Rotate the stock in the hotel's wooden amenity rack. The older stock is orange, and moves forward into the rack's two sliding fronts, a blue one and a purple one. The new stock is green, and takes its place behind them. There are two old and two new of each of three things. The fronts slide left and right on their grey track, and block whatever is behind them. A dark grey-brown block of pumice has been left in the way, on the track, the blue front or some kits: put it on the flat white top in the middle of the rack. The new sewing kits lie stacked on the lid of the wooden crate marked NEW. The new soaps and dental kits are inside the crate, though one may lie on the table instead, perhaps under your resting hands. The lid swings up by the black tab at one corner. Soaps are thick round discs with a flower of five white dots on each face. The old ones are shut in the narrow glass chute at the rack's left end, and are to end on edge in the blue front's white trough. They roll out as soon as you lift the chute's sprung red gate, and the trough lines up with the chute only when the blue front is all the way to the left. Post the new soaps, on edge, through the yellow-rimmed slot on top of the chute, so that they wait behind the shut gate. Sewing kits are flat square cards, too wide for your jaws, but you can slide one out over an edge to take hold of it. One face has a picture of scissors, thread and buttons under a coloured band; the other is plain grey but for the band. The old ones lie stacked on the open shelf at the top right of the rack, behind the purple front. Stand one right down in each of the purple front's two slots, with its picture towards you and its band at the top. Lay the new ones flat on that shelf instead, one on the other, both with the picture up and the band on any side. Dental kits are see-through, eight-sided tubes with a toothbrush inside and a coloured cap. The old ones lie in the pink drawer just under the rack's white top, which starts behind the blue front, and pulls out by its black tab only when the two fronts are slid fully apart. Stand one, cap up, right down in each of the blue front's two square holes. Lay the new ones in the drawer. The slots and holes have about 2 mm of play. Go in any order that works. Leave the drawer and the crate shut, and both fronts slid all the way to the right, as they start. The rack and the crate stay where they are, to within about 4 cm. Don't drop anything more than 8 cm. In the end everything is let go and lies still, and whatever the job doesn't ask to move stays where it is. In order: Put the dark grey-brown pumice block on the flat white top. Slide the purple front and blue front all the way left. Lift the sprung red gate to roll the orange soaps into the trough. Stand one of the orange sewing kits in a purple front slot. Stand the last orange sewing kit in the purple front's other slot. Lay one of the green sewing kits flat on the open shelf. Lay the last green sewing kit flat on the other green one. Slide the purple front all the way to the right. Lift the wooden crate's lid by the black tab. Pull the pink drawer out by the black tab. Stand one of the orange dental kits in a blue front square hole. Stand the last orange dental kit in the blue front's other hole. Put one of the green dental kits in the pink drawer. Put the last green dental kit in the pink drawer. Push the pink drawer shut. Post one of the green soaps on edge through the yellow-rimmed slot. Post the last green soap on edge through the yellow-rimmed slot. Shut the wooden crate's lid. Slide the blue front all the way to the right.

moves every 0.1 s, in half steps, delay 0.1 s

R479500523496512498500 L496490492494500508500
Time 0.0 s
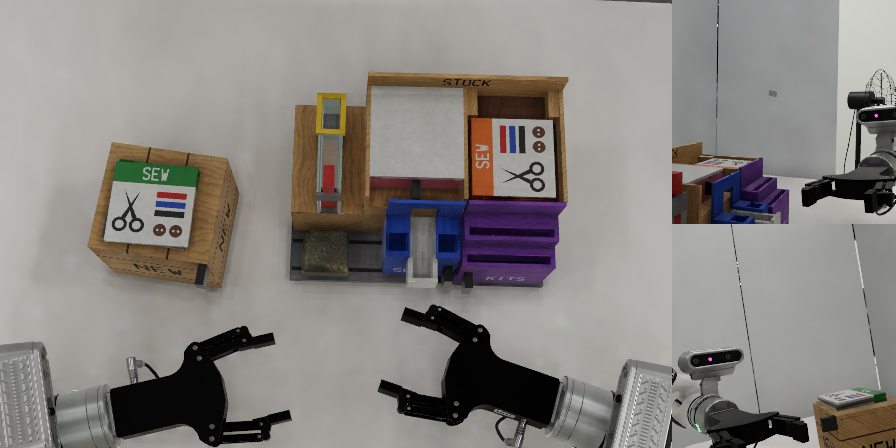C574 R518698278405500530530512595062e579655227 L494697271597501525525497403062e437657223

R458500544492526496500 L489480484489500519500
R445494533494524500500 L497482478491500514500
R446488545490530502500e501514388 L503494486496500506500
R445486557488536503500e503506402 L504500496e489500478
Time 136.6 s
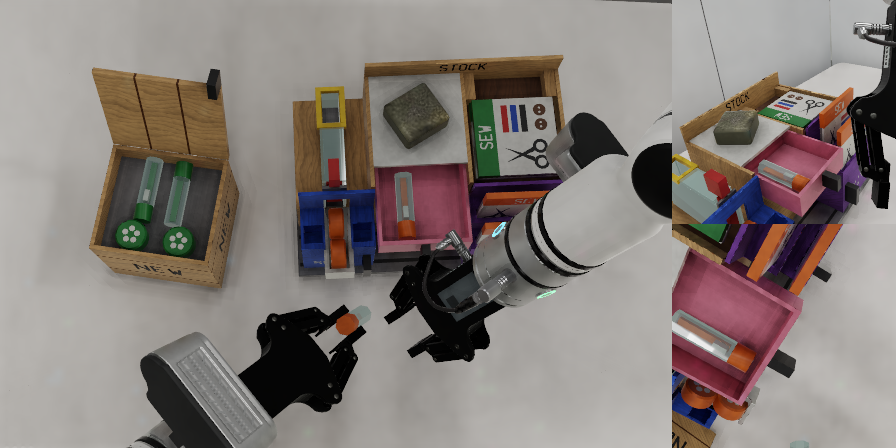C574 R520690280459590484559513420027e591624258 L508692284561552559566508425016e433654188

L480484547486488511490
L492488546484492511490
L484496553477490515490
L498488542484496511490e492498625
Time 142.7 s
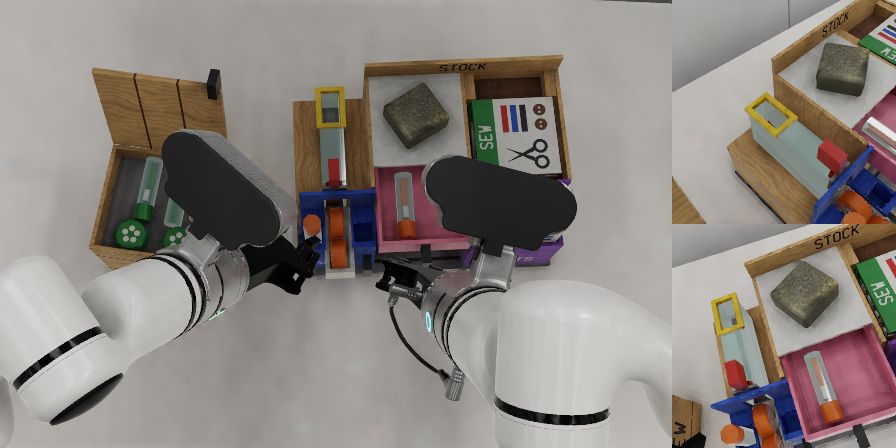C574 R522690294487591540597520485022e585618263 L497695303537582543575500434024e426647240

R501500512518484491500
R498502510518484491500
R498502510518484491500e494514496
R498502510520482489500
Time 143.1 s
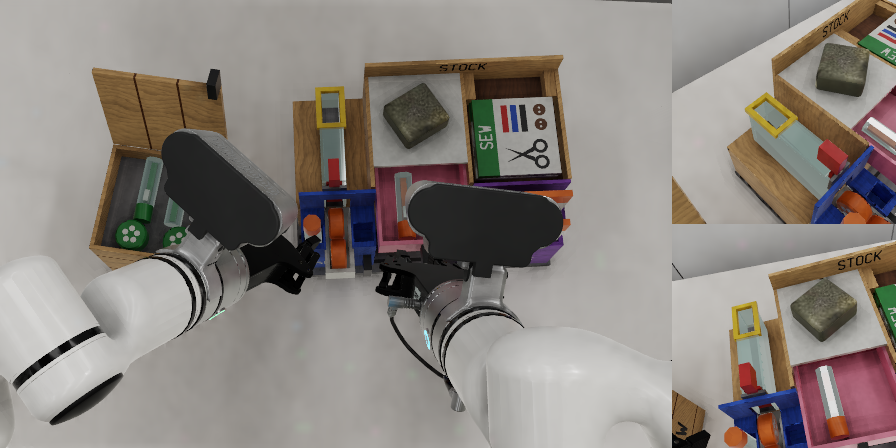C574 R523690297488585550599515499022e585619263 L497695303537582543575500434024e426647240

R498502508518484491500
R498502504510492496500
hold
R498502498
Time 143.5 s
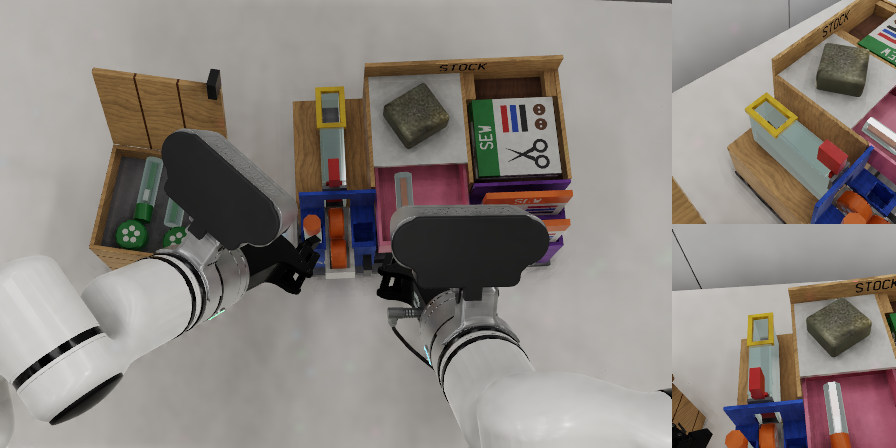C574 R523690298488582556599511506022e584621263 L497695303537582543575500434024e426647240

R498502498
R498502496
hold
hold
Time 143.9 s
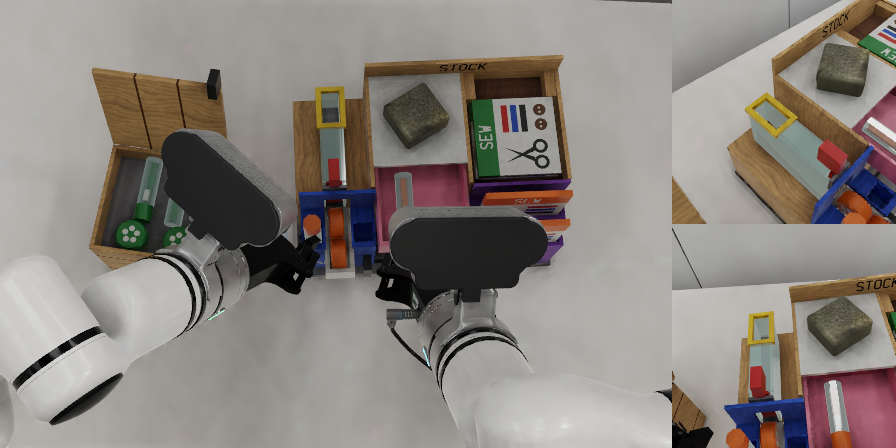C574 R522690298488582556599511506022e584621263 L497695303537582543575500434024e426647241

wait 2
R497510528 L472498511496488502500
R495520556 L447496522494476502500
R498514552 L453498520496480504500
R497518528 L451502518494480504500
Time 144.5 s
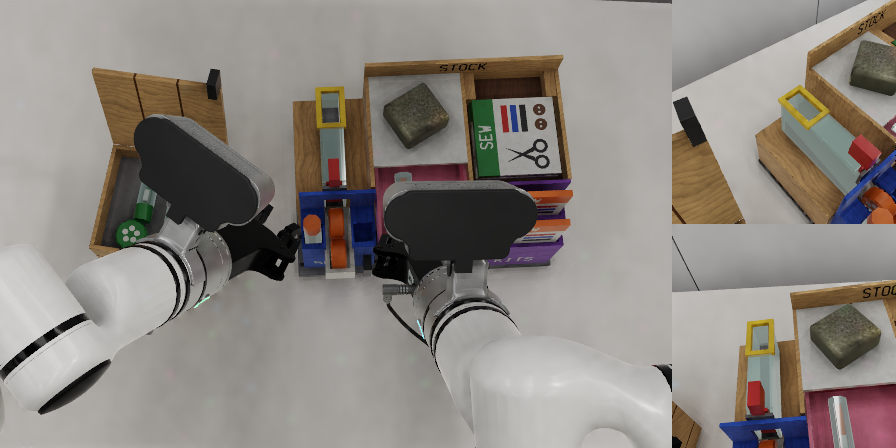C574 R522693304488582556599510506022e584621263 L491694306532583545582499442024e426646241

R497532518 L439500525492474504500
R498528508 L453500520494480504500
R496524504 L455500518494482504500
R496526506 L441498523492474502500
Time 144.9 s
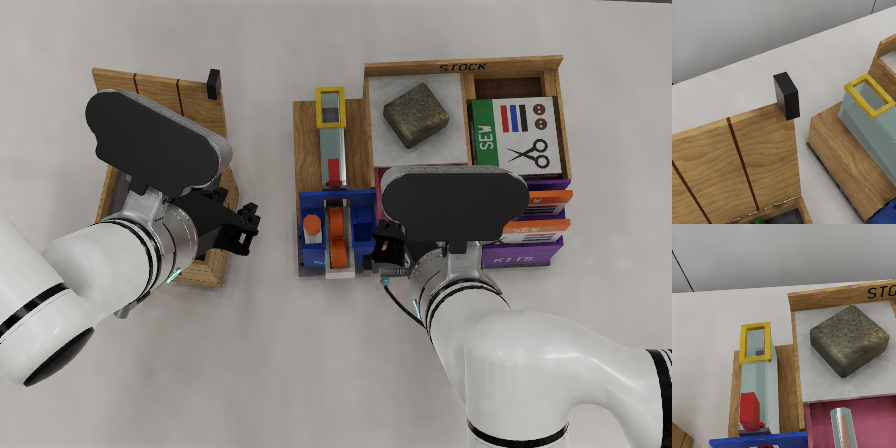C574 R521698308488582557599511506022e584622262 L480693310523586545590499457024e425645243

R500522502 L453500518494480502500
R500508500500498500478 L457500516494482504500
R500502500500500500478 L443498523492474504500
R500502500500500500484 L453498520496480504500
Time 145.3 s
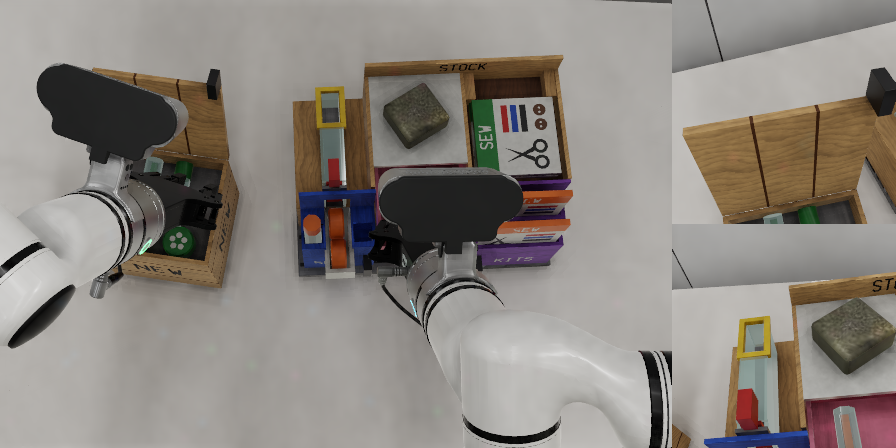C574 R521701309487581557599511507016e583623262 L469693315513589544596499474024e425642246

R502474498500500500484 L455498518496480504500
R502444498498500500484 L441498521492474504500
R502450506 L453498520494480504500
R529462511500494500490e540478494 L482500509498494502500
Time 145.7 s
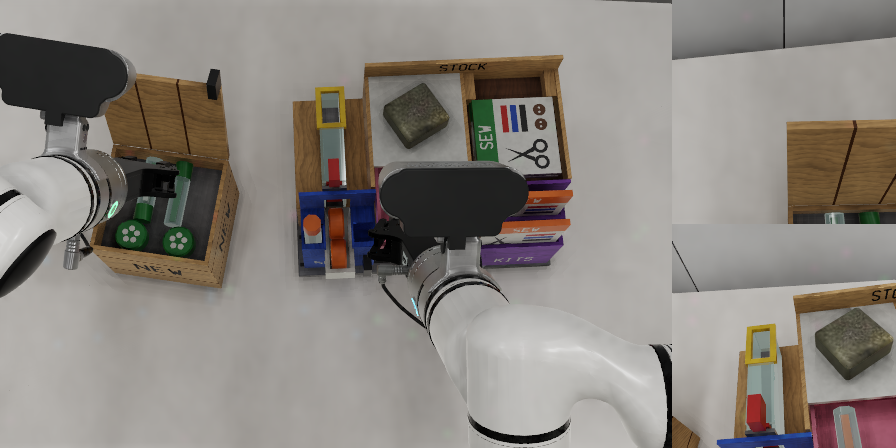C574 R521695308487582556599511507016e585620262 L461692318506591542599500487024e425640248

R552462508498486500490e575468481
R567458515498488502490
R569462515496488502490
R569462515494486502490
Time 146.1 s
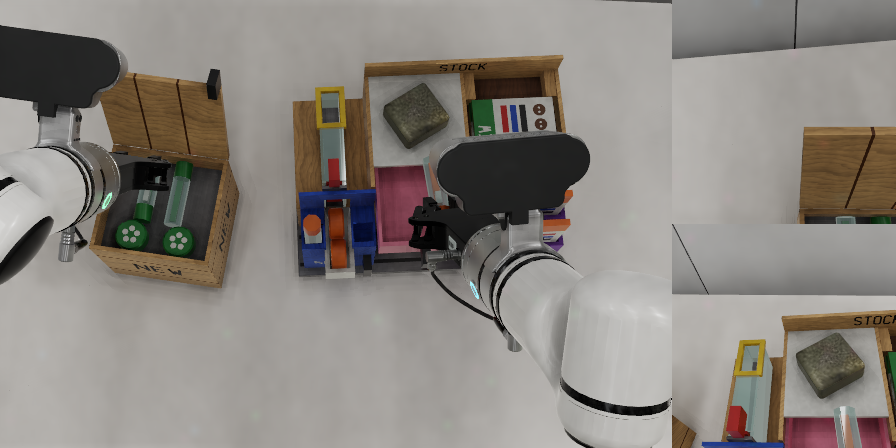C574 R529687309481583552598512517016e597613259 L460692319505591542599501488024e425640249

R569462515496488500490
R549472514498494500490
R542488508496494498490
R538496504494492498490
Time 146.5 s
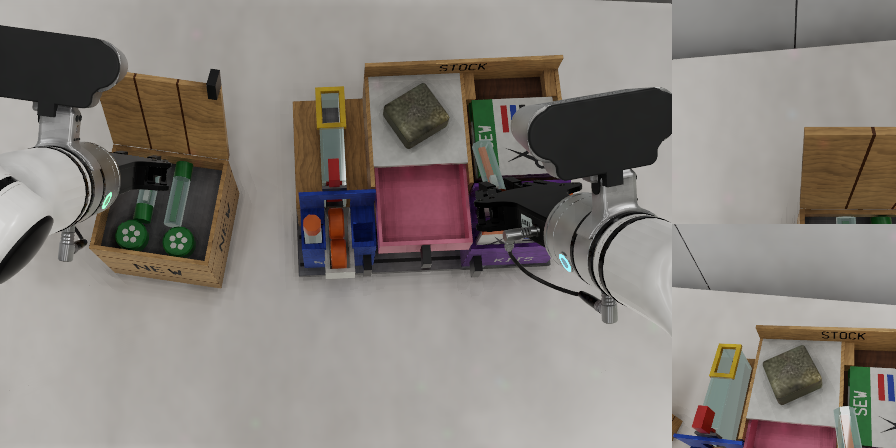C574 R540682310476585547596513526016e608603253 L460692319505591542599501488024e425640249

R540496506496496498490
R530494505496496498490
R524496505
R520496505498498498490
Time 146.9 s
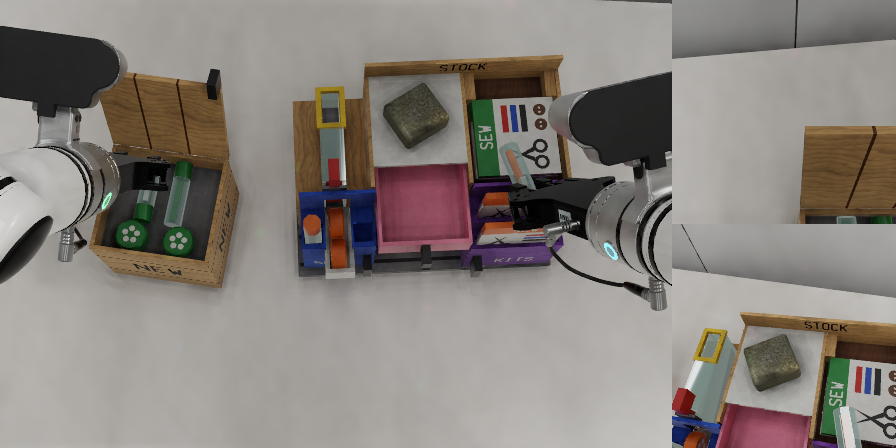C574 R546682311475587543595512530016e612599250 L459692319505591542599501488024e425640249

R516496503
R514496503500498500490
R514496503500496500490
R516498503498498498490
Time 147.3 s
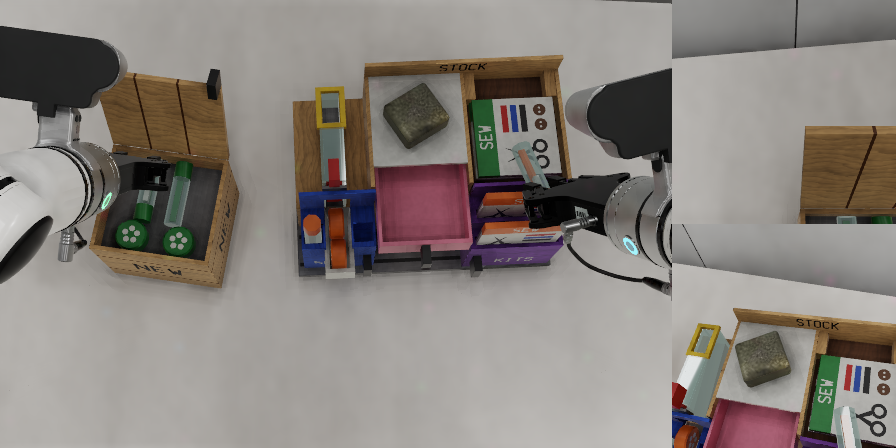C574 R549682311475588541594512532016e613597249 L459692319505591542599501488024e425640249

R514496505
R506496504
R502496504
R502496504
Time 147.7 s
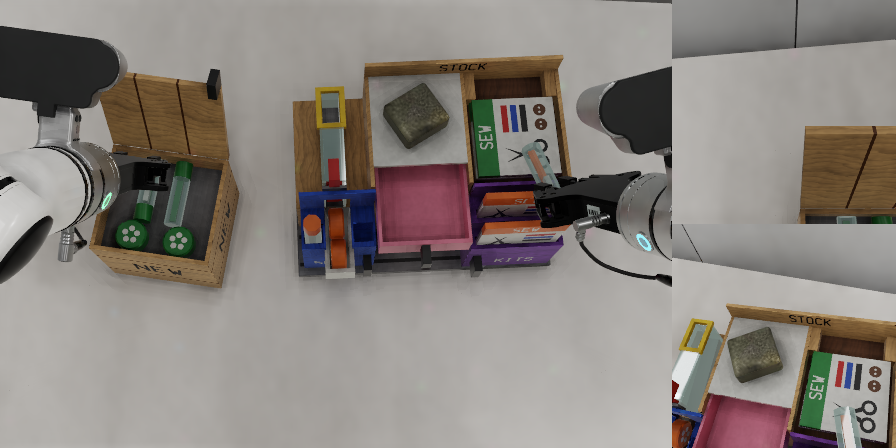C574 R551682311476588540594511532016e614597248 L459692319505591542599501488024e425640249

R502496504
R502496504
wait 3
L500530502
L502560504
L502554498
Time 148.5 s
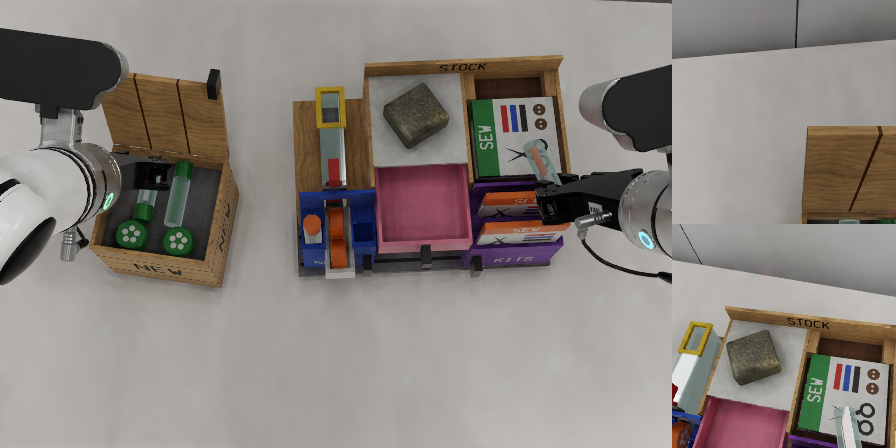C574 R551681311476588540594511532016e614596248 L459696320504591542599501488024e425641248

L504538502
L502538508
L502526504500502500476
L502508500500502500476
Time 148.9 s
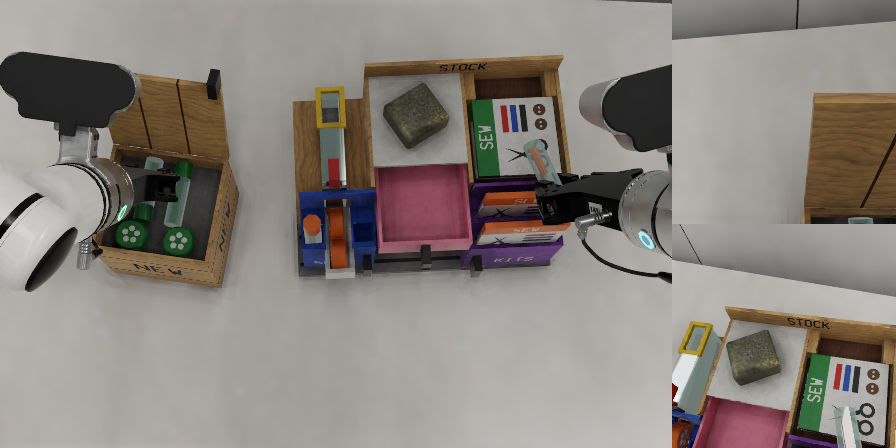C574 R551681311476588540594511532016e614596248 L459705320505591542599501488015e426644245

L502500500500500500485
L502500500500500500485
L502500500500500500485
L504470496
L506442492
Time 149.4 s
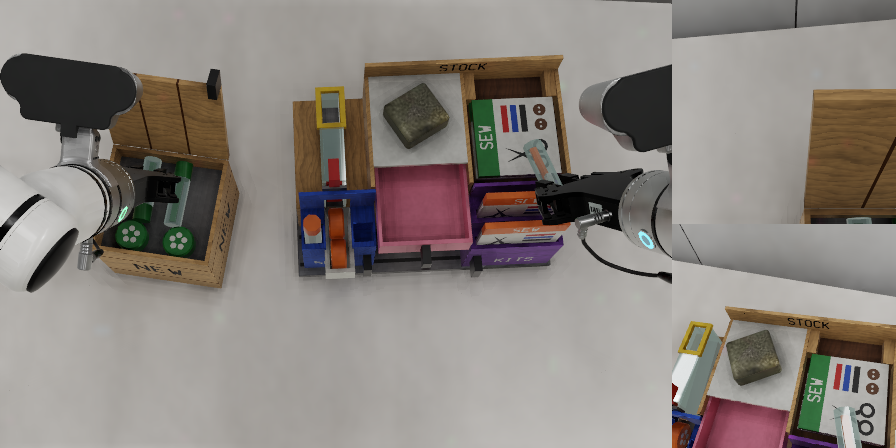C574 R551681311476588540594511532016e614596248 L459705320505591541599501488015e426644245

L528436491506514498490
L545450486508526498490
L559462481510532496490
L559468481510534498490
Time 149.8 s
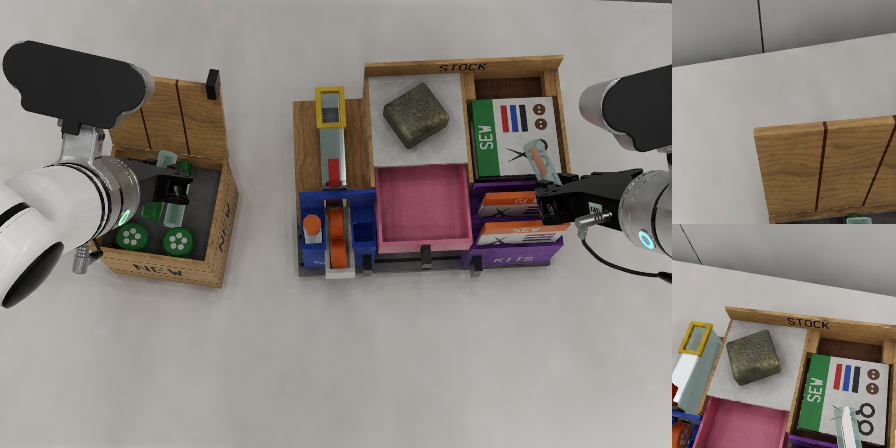C574 R551681311476588540594511532016e614596248 L466694317511589544597500476015e425642247

L539480488506522498490
L542480490506520498490
L557474487508530498490
L548480490506522498490
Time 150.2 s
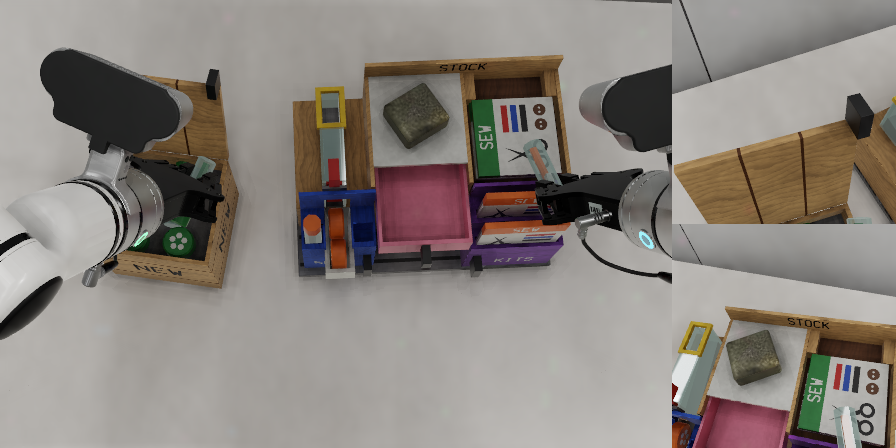C574 R551681311476588540594511532016e614596248 L476689314521587545591500458015e424641247

L546484492504522500490
L560482489506530500490
L548486492504522498490
L548490492504522500490
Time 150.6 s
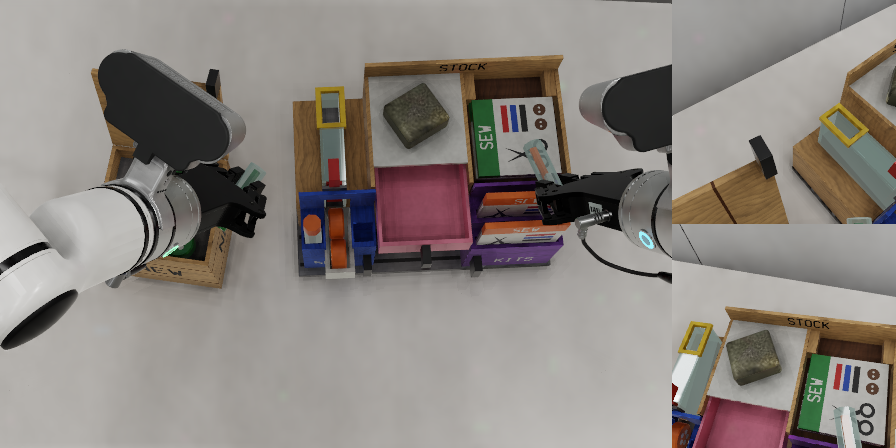C574 R551681311476588540594511532016e614596248 L486686312530585543582501442015e425640249

L564490489504532502490
L554492492502524500490
L552494494502522502490
L564496491502530504490
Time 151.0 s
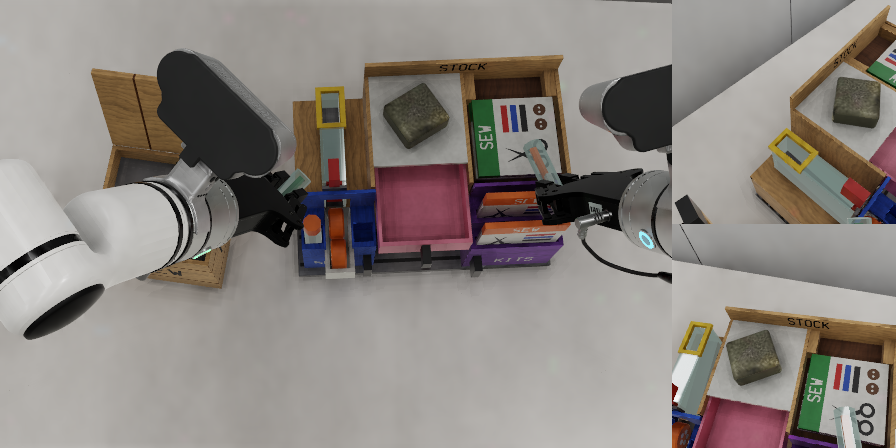C574 R551681311476588540594511532016e614596248 L496685311536585539570503429015e428638252

L556494493502522500490
L552500496500522502490
L564510495498530506490
L558502493498522502490
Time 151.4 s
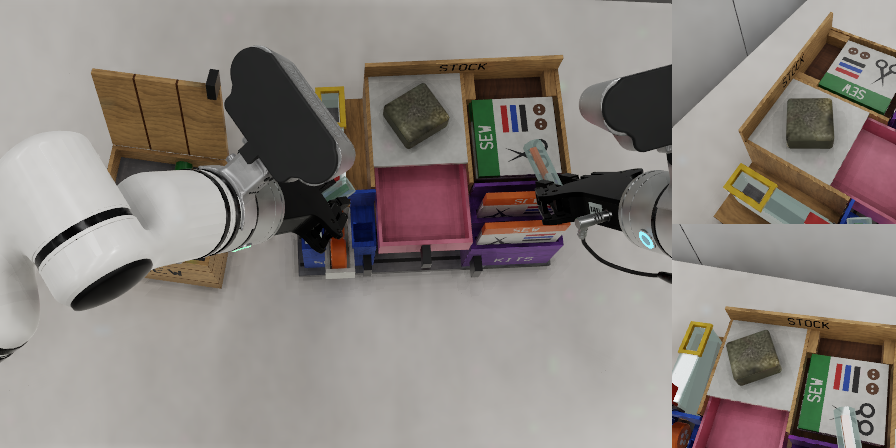C574 R551681311476588540594511532016e614596248 L507685310540586533556505417015e433636257

L554510496496520502490
L556520499494524506490
L560516497492522504490
L550512498494518502490
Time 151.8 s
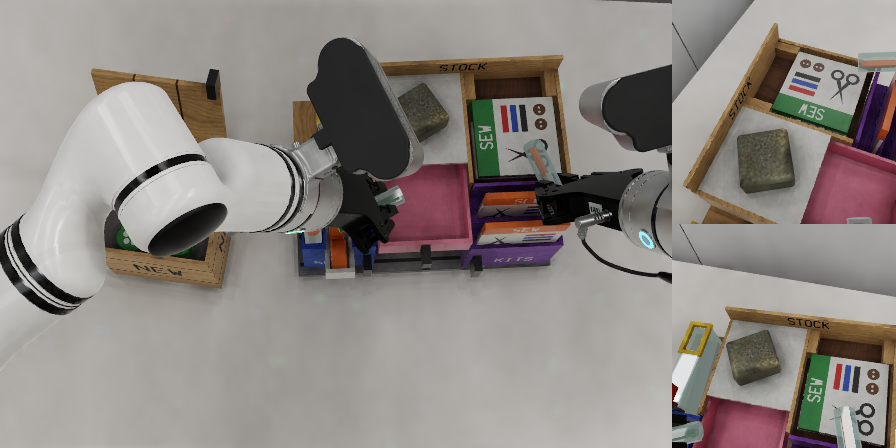C574 R551681311476588540594511532016e614596248 L517689309541588523542504409015e441632262

L538510500496514502490
L532508501496510502490
L528506499496508502490
L522504497498508502490
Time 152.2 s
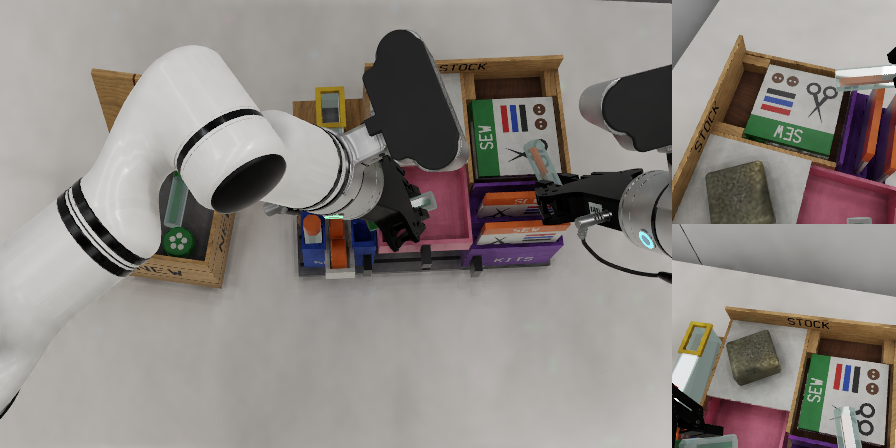C574 R551681311476588540594511532016e614596248 L524691309541590516533501406015e449629265

L520502499498506500490
L516504499498504500490
L516504499500506500490
L516504499498506500490
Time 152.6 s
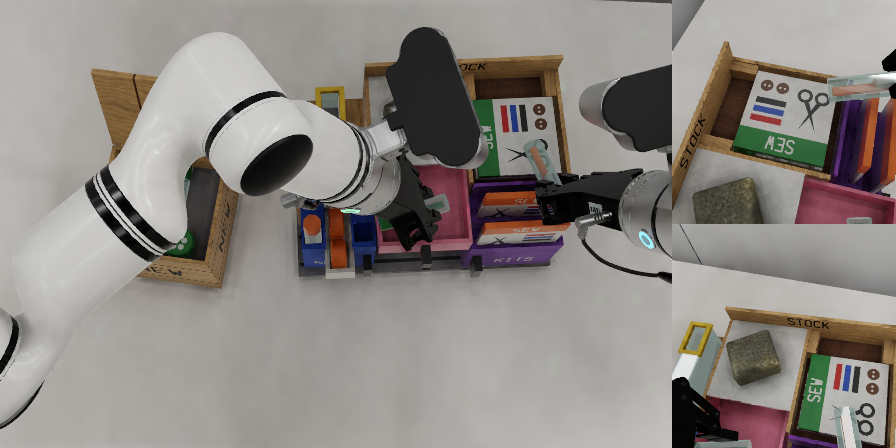C574 R551681311476588540594511532016e614596248 L527693309541590513529501404015e453627266

L516502499498504500490
L512498499
L508498498
hold
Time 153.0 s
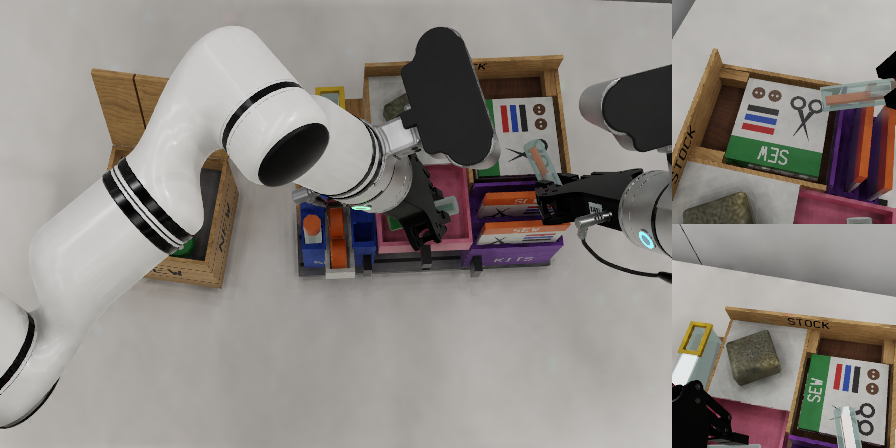C574 R551681311476588540594511532016e614596248 L528693309541591511527500404015e455626267

hold
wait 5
L502516500
L502532502500502498490
L498542498
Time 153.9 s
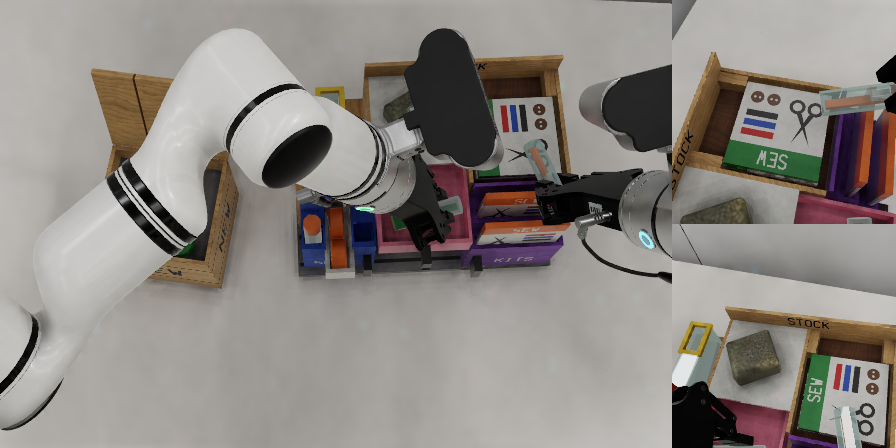C574 R551681311476588540594511532016e614596248 L529696310542590511526500403015e455627266

L496540498
L498522498500500500514
L498508498500500500507
hold
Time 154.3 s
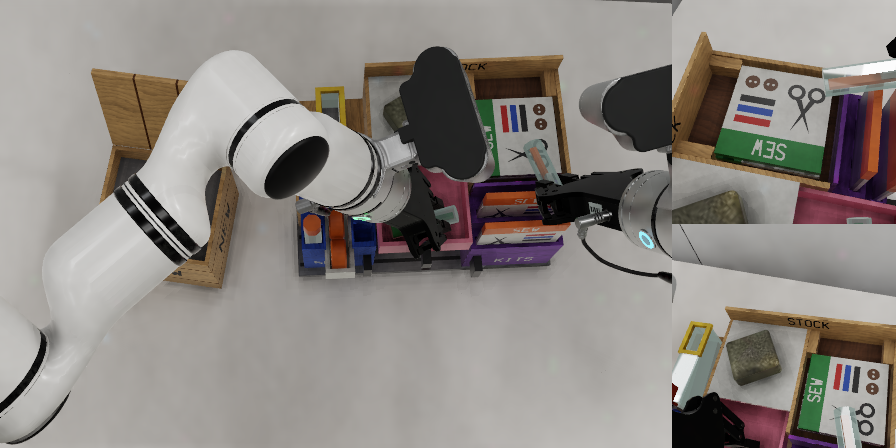C574 R551681311476588540594511532016e614596248 L529700309542590511526499404023e456629265

hold
hold
hold
L492472498500496502500
L486440499500494502500
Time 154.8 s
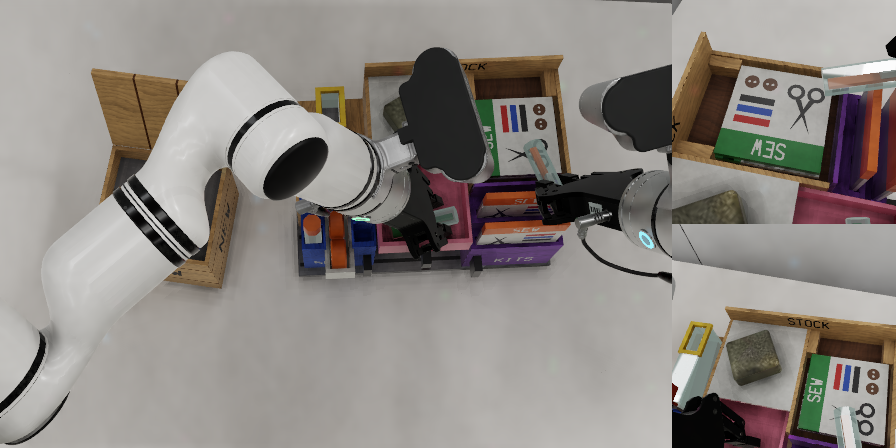C574 R551681311476588540594511532016e614596248 L529699308542590511528499404022e454630265

L460450500504484500500
L436476495504472500500
L430500493502476504500e439518485
L432498495502476502500e443514483
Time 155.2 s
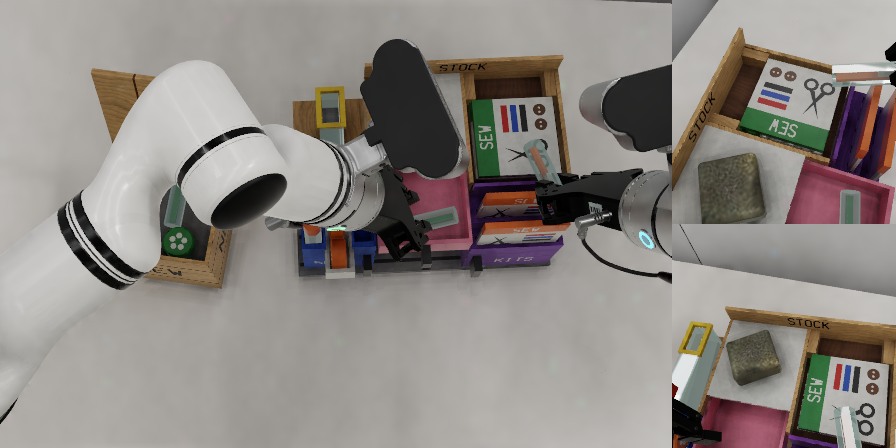C574 R551681311476588540594511532016e614596248 L522692307540590518539500408022e447631264

L428492493504470500500
L436498495502474502500
L438502495502474500500
L430500493504468498500
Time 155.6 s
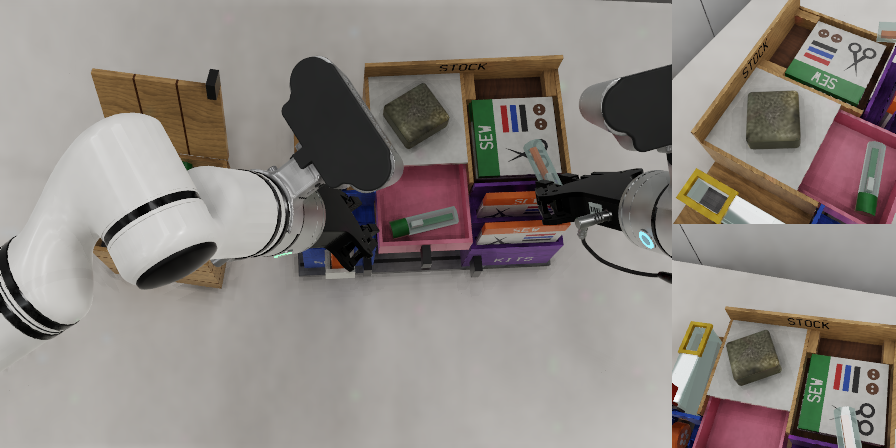C574 R551681311476588540594511532016e614596248 L509690306536589528558502419022e436635259

L442504495502476502500
L442506495504476500500
L434502493506468498500
L444508495502476500500
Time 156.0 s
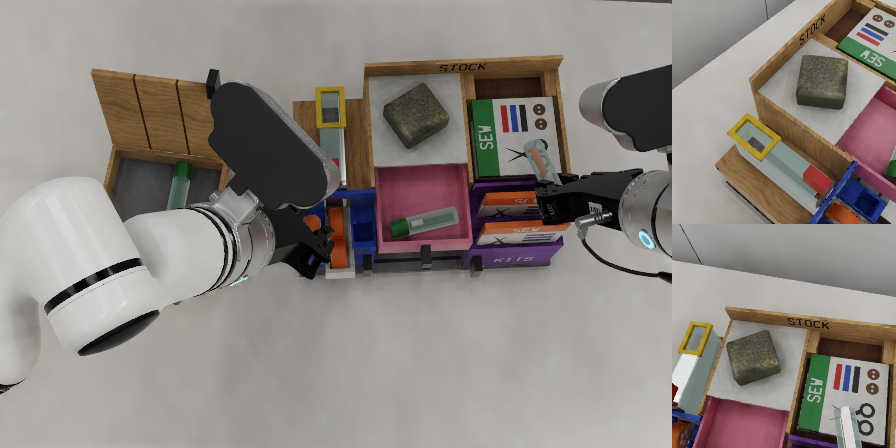C574 R551681311476588540594511532016e614596248 L498690304532588536571503430022e430638253

L448506496502476500500
L436504493504466498500
L448506492504476500500
L450506492504478500500
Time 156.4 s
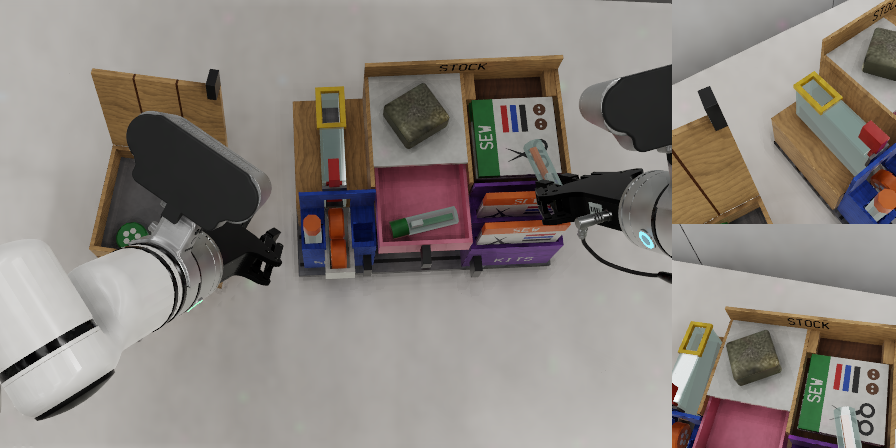C574 R551681311476588540594511532016e614596248 L486691303524586544585503447022e424643245

L438502493504470498500
L448504494502476500500
L456508496502478500500
L458510496504476498500
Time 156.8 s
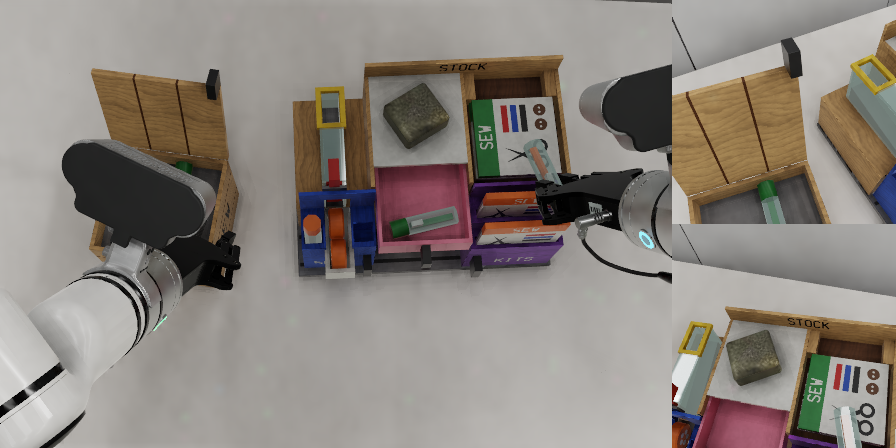C574 R551681311476588540594511532016e614596248 L476692302517585550593503463022e422646238

L458512494502478498500
L474508497502486498500
L482506499502488498500
L484508499502488498500
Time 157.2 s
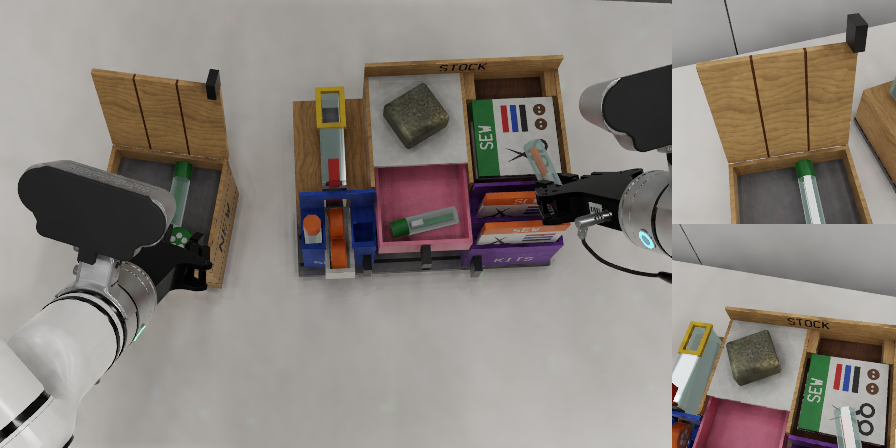C574 R551681311476588540594511532016e614596248 L470693302512584553596503474022e421648233

L482508499502488498500
L486508499502490498500
L488506501502492498500
L488506501502492498500
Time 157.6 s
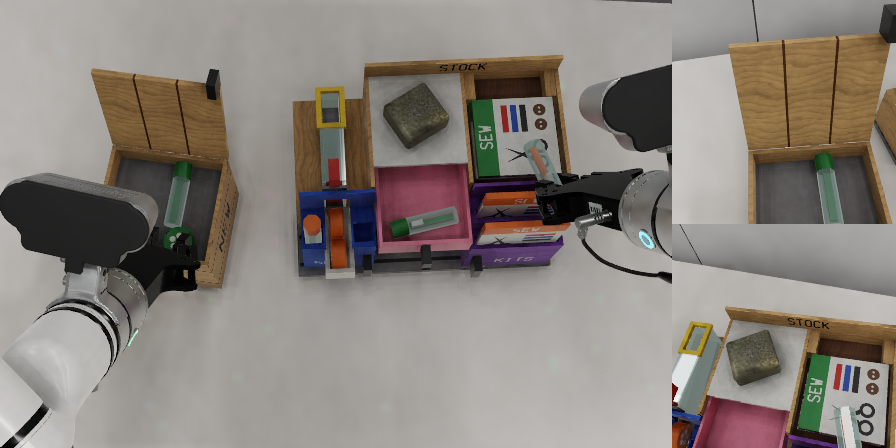C574 R551681311476588540594511532016e614596248 L467695302509583555598502481022e421649230

L488506501500492498500
L490506498500492498500
L492504500500494500500
L496504498
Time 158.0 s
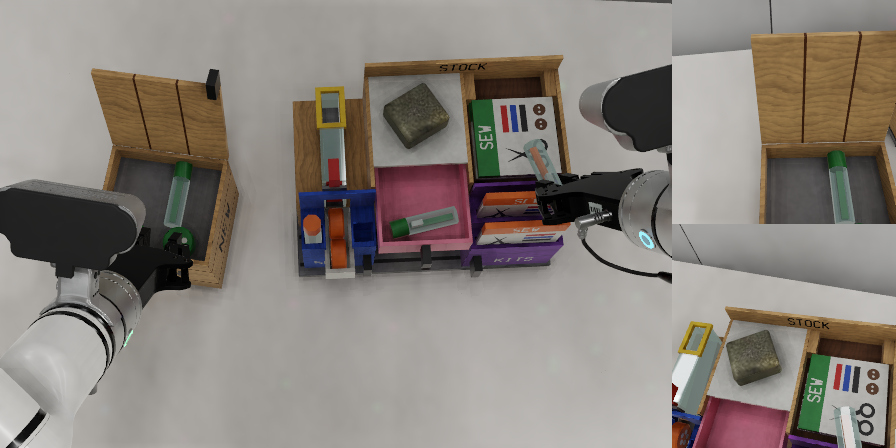C574 R551681311476588540594511532016e614596248 L465696302507582557599500486022e421650228

hold
hold
hold
L501504530
L507508560
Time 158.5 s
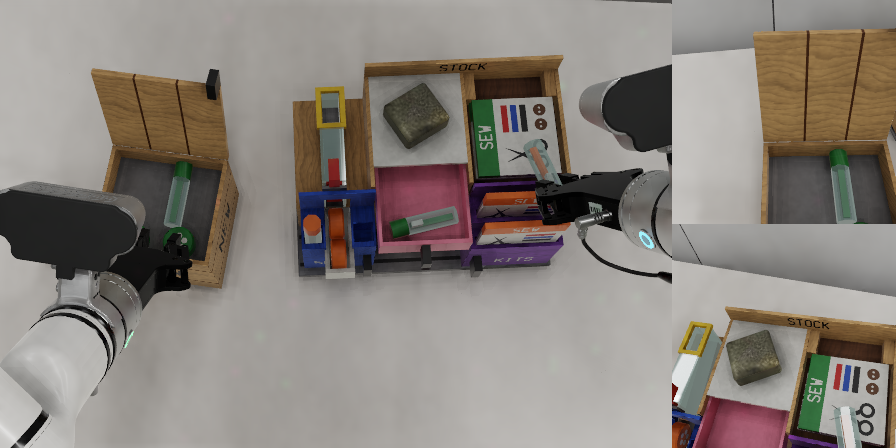C574 R551681311476588540594511532016e614596248 L465696302507582556599501487022e421650228

L513502559
L512516537502500498500
L507532528
L505540518
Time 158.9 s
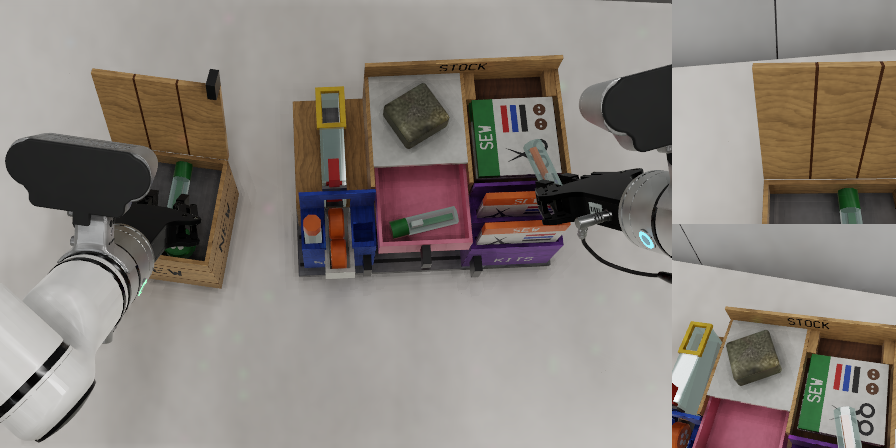C574 R551681311476588540594511532016e614596248 L466699312507582557599501488022e423649233

L502538510
L500522504500500500478
L500506500500500500478
L500498500500500500486
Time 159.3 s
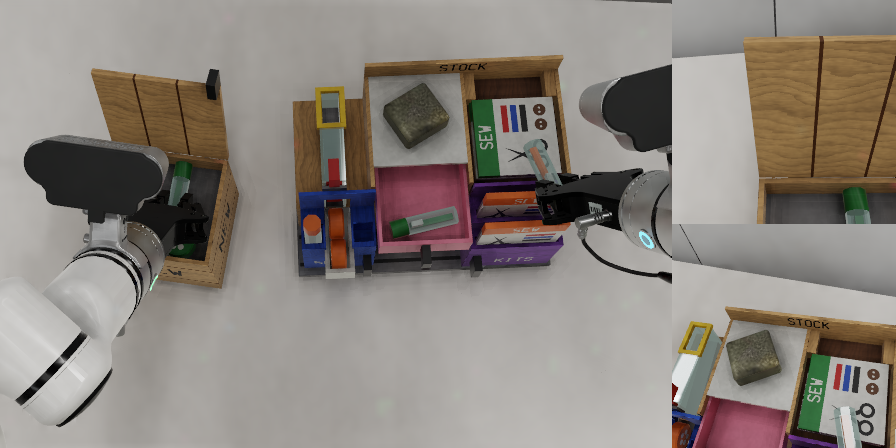C574 R551681311476588540594511532016e614596248 L466705314507582557599500488015e424650232

L500500500500500500485
L500500502500500500485
L502470498
L502440494
L531432485502514504490
L553444470502526510490
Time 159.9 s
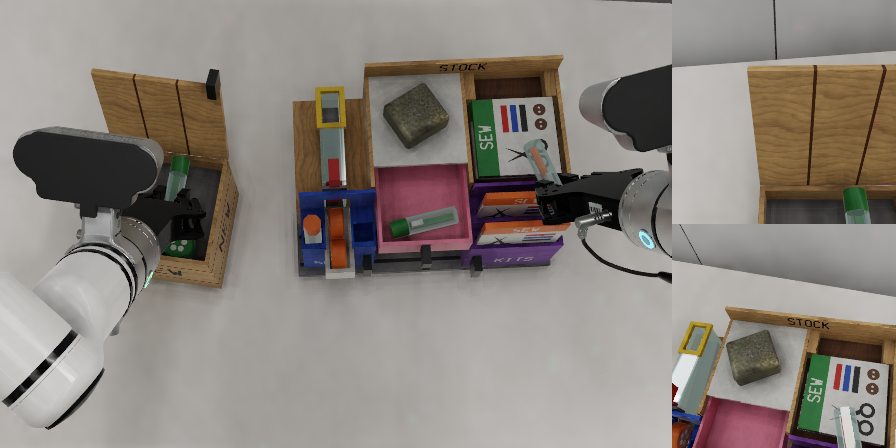C574 R551681311476588540594511532016e614596248 L467698313507582557599501486016e425649235

L565454467504530510490
L561462473504528510490
L551472480504522508490
L557474483504526506490
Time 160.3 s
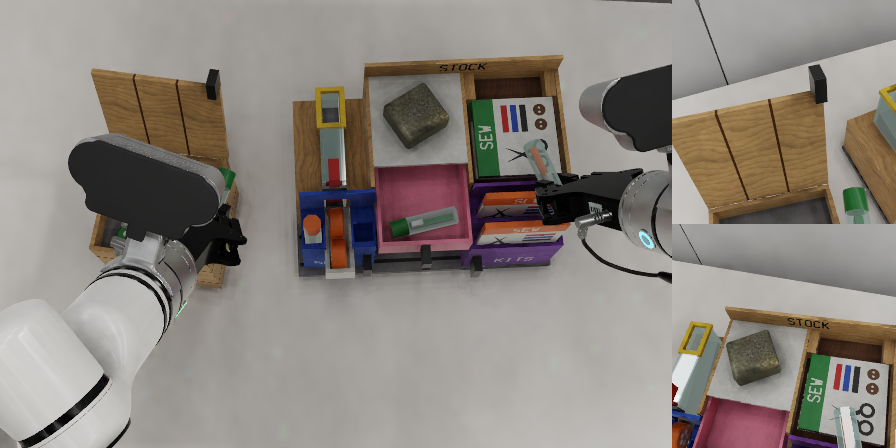C574 R551681311476588540594511532016e614596248 L479689307512581557594508468016e428647242

L563476485502532508490
L546484490502522504490
L544492498502522504490
L554496501502532506490
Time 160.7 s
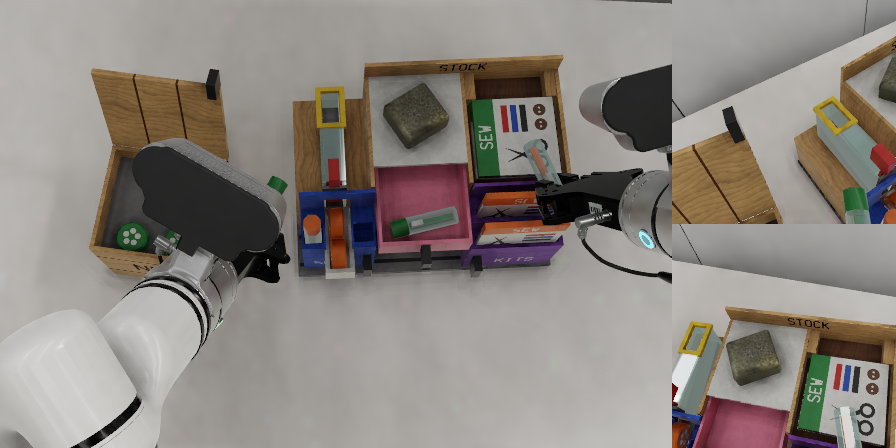C574 R551681311476588540594511532016e614596248 L489686304519581556587513452016e431645247

L568494501502538506490
L564494503500536506490
L564494503500536504490
L564494505502536504490
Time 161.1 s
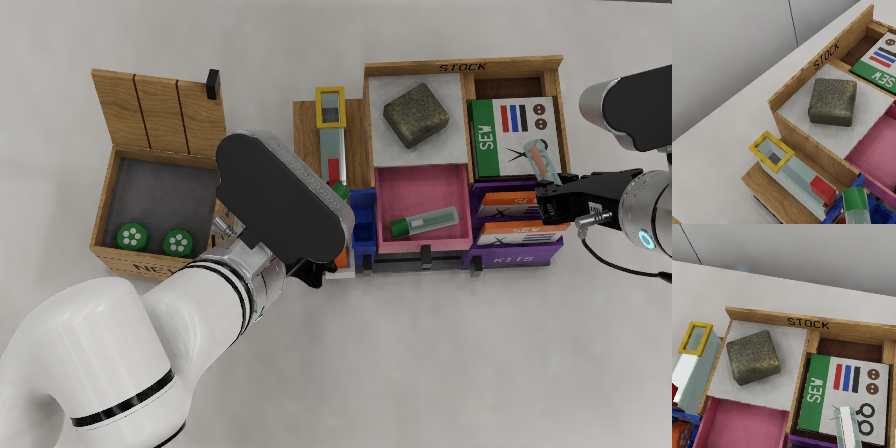C574 R551681311476588540594511532016e614596248 L504685305530582549568517429016e434641253

L561502511502536502490
L559506517502536502490
L547514528500532500490
L543518528500528498490
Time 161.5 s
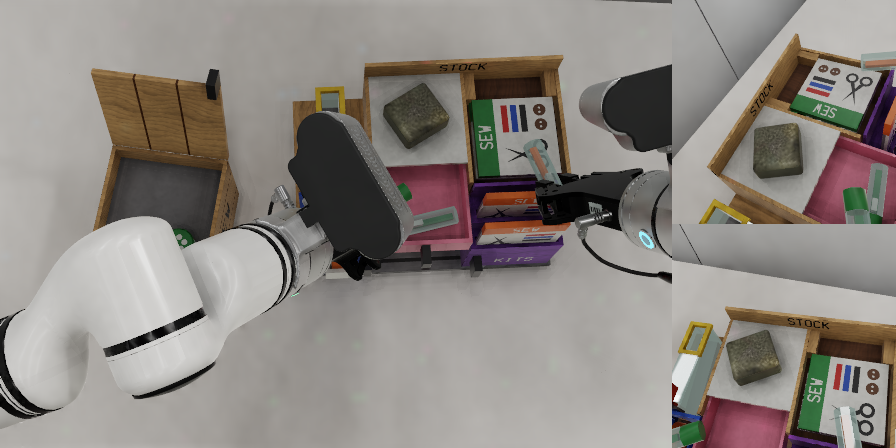C574 R551681311476588540594511532016e614596248 L514686307540582542549519415015e435637257

L529516527500520498490
L525512519500516498490
L519510517500512498490
L517508515500510498490
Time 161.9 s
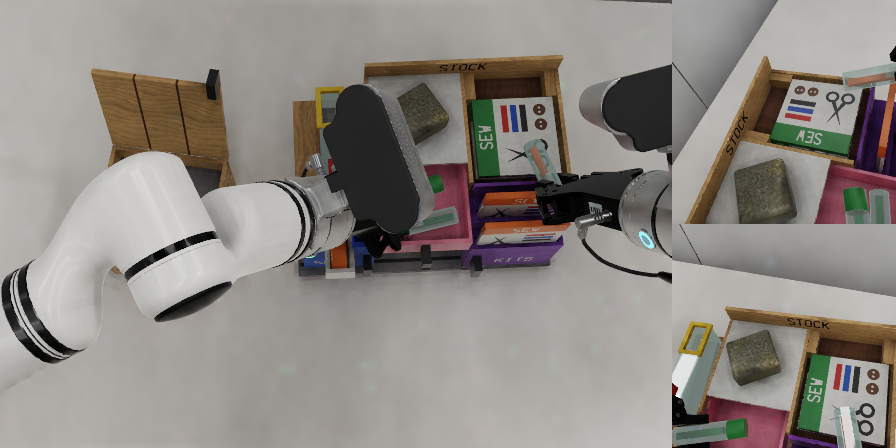C574 R551681311476588540594511532016e614596248 L520691312546582535535519408015e437635259

L515506511500508498490
L512504509500508498490
L510504508500506498490
L510504508500506498490
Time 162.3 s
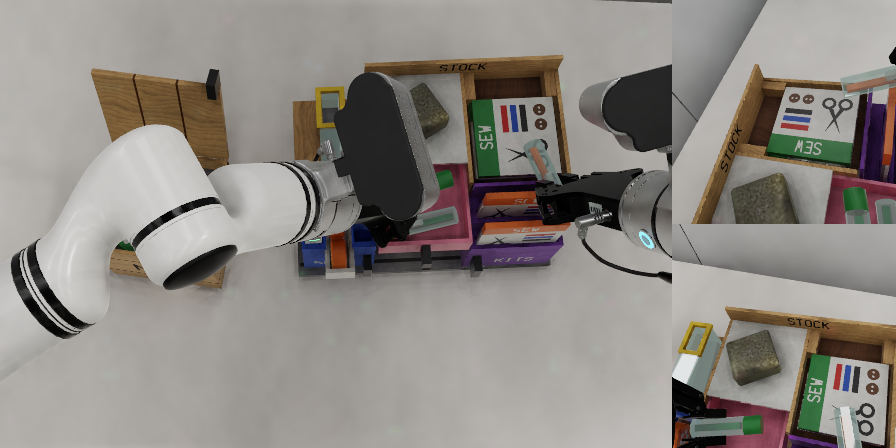C574 R551681311476588540594511532016e614596248 L522692314549581532530519407015e438634260

L510504508500506498490
L510502508500506498490
L508500504
L506498502
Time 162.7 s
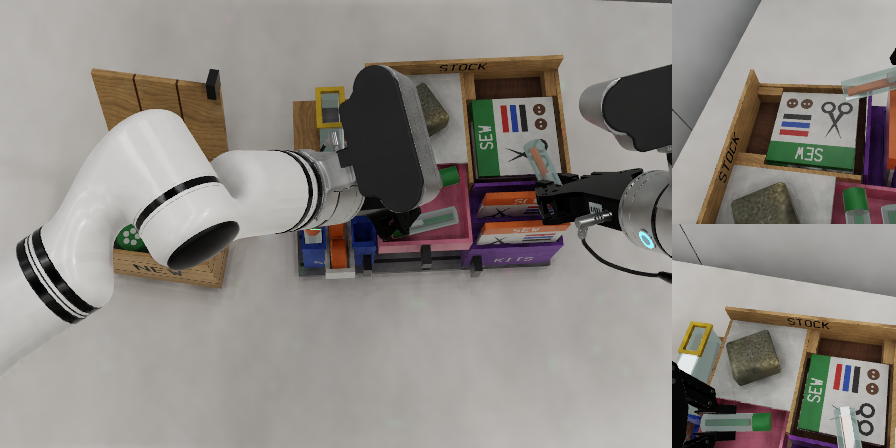C574 R551681311476588540594511532016e614596248 L524693315550581530526519405015e439634261

hold
hold
hold
L500514500
L498532498
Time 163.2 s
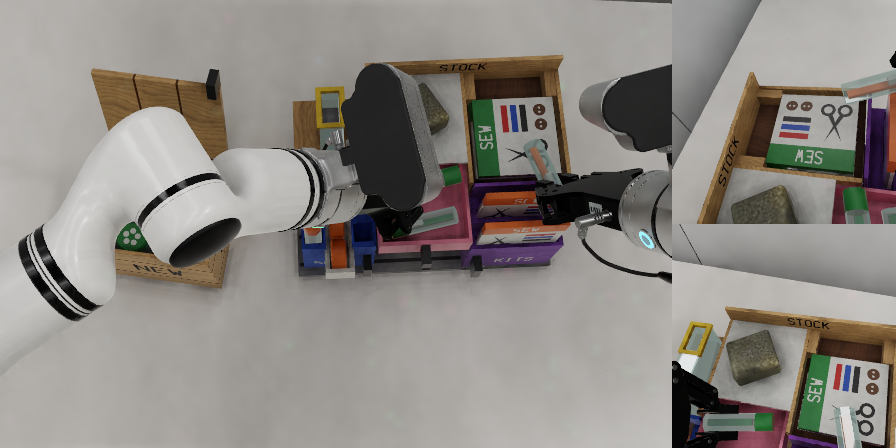C574 R551681311476588540594511532016e614596248 L525693316551580530526519405015e439634260

L494540496
L496536498
L498522500500500500514
L498510498500500500506
